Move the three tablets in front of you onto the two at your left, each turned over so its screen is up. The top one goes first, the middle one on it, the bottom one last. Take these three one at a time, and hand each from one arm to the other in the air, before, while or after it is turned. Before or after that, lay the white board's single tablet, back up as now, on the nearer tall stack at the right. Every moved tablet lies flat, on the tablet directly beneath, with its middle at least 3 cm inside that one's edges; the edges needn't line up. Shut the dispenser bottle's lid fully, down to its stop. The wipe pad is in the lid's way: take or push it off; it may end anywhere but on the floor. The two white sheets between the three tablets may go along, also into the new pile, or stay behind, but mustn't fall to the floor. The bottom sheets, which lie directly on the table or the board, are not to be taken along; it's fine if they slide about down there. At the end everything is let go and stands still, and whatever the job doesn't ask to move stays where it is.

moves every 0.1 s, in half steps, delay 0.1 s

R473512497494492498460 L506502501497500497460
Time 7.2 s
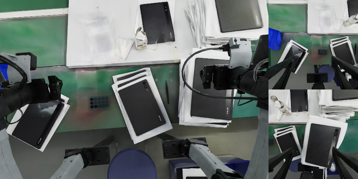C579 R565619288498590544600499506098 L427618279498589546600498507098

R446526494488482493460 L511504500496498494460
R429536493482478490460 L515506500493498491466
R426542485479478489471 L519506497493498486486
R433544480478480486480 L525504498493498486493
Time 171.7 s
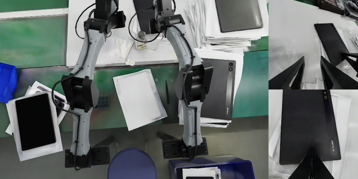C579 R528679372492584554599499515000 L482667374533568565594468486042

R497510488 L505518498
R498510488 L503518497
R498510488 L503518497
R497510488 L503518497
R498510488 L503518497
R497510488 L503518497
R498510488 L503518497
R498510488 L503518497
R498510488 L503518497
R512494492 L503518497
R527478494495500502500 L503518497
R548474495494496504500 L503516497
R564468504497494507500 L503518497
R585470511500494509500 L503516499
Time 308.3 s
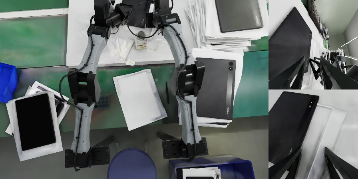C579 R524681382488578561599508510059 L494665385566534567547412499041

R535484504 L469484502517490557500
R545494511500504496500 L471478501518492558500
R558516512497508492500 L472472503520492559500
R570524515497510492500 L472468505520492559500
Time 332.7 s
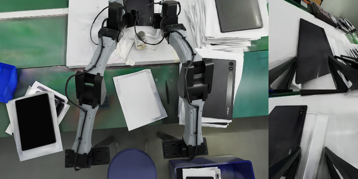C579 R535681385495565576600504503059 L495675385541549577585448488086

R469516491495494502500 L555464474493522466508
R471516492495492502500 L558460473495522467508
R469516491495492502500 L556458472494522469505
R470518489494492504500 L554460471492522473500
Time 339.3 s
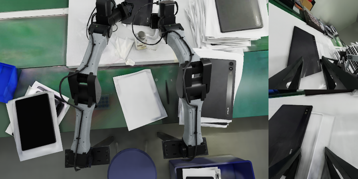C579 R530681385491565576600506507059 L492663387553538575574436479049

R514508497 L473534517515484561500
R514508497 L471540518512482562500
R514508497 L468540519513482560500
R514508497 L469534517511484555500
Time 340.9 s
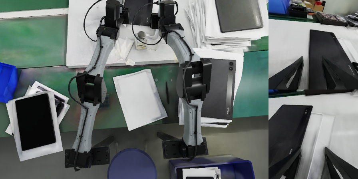C579 R530681385491565576600506507059 L485674392522547586597480486049

R514508497 L499504502
R514508497
R514508497
R514508497
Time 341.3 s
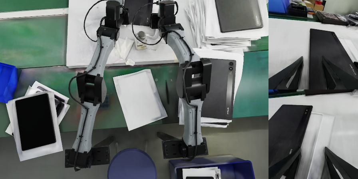C579 R530681385491565576600506507059 L484675392522547586597481486049

R514508497 L499496502
R514508497 L500494500
R514508497
R514508497 L503496499
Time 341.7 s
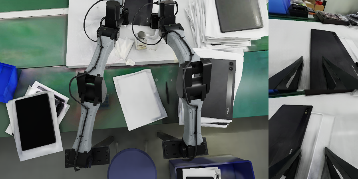C579 R530681385491565576600506507059 L484675392520547586597482487049

R514508497
R514508497 L503496499
R514508497 L503496499
R514508497 L503496499
R514508497 L503496499
R514508497 L503496499
R514508497 L503496499
R514508497 L503496499
R514508497 L503496499
R514508497 L503496499
R514508497
R514508497
R514508497 L505510498
R514508497 L508524497500502500500
R514508497 L509534495
R514508497 L511528496502504501500
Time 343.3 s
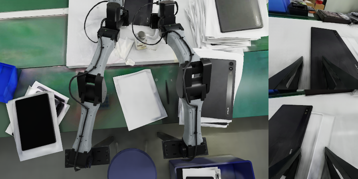C579 R530681385491565576600506507059 L484678392520547586598483486048

R514508497 L512526497
R514508497 L512538492
R514508497 L510538487494504499500
R513508499 L508538486491504500500
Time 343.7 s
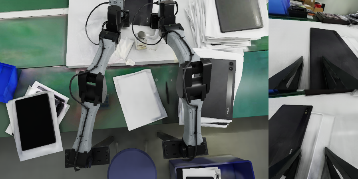C579 R530681385491565576600506507059 L485679394521541589597483485048

R513508499 L509538484489502500500
R513508499 L507540483485502500500
R513508499 L517538481485504500500
R513508499 L527536477485504500500
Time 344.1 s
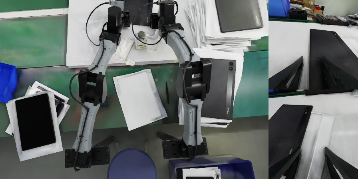C579 R530681385491565576600506507059 L485679394521540589598485484048

R507508499 L538532477486506498500
R503508499 L546530474484508497500
R499508497 L549530473485508495500
R496508498 L543528475485508495500
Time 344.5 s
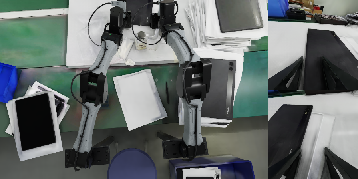C579 R530681386491565575600506507059 L489679393522540589597486483048

R494508498 L538526477485506495500
R494508498 L538526477485508495500
R493508497 L543526477485508495500
R488508497 L548524475485510494500
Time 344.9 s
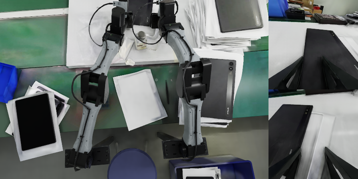C579 R530681386491565575600506507059 L489679393521540589598486483048

R486508496 L554522476485510494500
R484508497 L557522474485512494500
R486508498 L557522474485512494500
R484508497 L556522476487512494500
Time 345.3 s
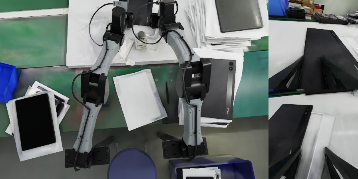C579 R530681386491566575600506507059 L489679393520541589598485485048

R484508497 L556520476487512494500
R484508497 L556522476488514493500
R485508495 L556522476490514493500
R484508497 L558520477490514493500
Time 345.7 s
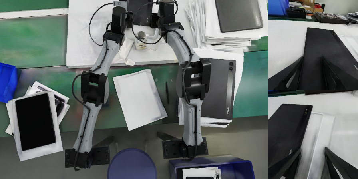C579 R530681386491566575600506507059 L489679392520542589598485485048

R485508495 L558522477490514493500
R485506495 L555522478490514493500
R485508495 L556522476490514493500
R485508495 L557520479490514493500
R485508495 L558522477490514493500
R484508497 L558520477490514493500
R485508495 L557520479490514493500
R485508495 L558522477490514493500
R485508495 L557520479490514493500
R485506495 L557522479490514493500
R485508495 L557520479490514493500
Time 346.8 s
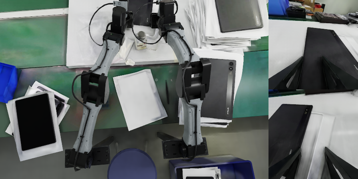C579 R530681386491566575600506506059 L489679392519542589598485485048

R485508495 L557520479490514493500
R485508495 L557520479492514494500
R485508495 L557522479492514494500
R485508495 L557520479492514492500
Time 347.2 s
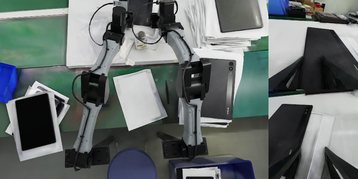C579 R530681386491566575600506506059 L489679392519542588598485486048

R485508495 L557520479492514492500
R485508495 L557522479492514494500
R485508495 L557522479492514494500
R485508495 L557520479492514492500
R485508495 L562522477491514492500
R485508495 L568522475489514491500
R485508495 L571524472489516491500
R485508495 L576524470487516490500
R485506494 L576524465484516491500
R488506493498500499500 L577524459481514489500
R488506488 L576524455479514489500
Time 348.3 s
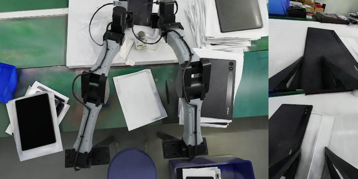C579 R530681386491566575600506506059 L489679392519542589598485487048

R490506487498498499500 L575524447474514489500
R491506485 L575524443472514490500
R491506481 L576524441470514489500
R492506479496496500500 L576524439470514489500
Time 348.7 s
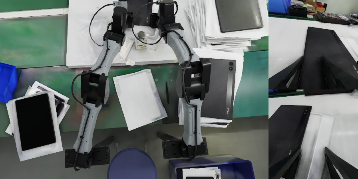C579 R530681386492565576600505506059 L489679391517544588598483490048

R491506474494494499500 L577524438470514489500
R494504473494494499500 L577524438468514488500
R494502473493494501500 L578524436468514488500
R495502472493494501500 L578524436468514488500
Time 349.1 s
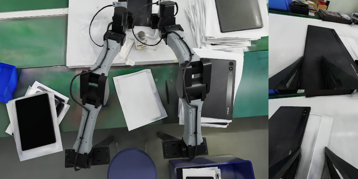C579 R531681386491563577600505507059 L489679389515547587598481493048

R493502471491492500500 L579524434467516490500
R496500470491492500500 L577524433467516490500
R496500470491492500500 L578524431468516488500
R496500470491492500500 L578524431466514488500
